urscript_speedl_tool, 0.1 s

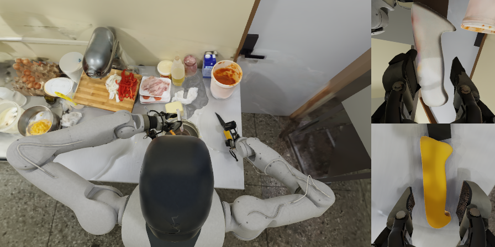R 273 1149 312, -14 91 40, 95 0 32, 61. L -33 873 332, 86 44 24, -36 22 91, 42. Camera 1165, 1 94 34, 100 -1 0

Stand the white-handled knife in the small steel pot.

speedl(in_tool([0.000, 0.000, 0.000, 0.00, 0.00, 0.00]), a=5) # right
rq_move(127) # right
speedl(in_tool([0.055, 0.055, 0.060, 0.09, 0.11, -0.28]), a=5) # left
rq_move(255) # left
